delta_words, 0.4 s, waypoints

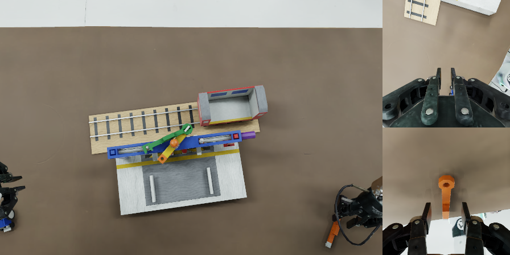R 476 840 -162, -25 82 -52, 89 -1 -45, 43. L -386 611 -37, 0 100 1, 38 1 -92, 20. Camera 873, 1 99 15, 100 -1 0

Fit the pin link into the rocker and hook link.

R left 5 down 15 near 9 tipaway 1 cw 1 close 1 L left 1 up 1 away 1 tipaway 0 open 1
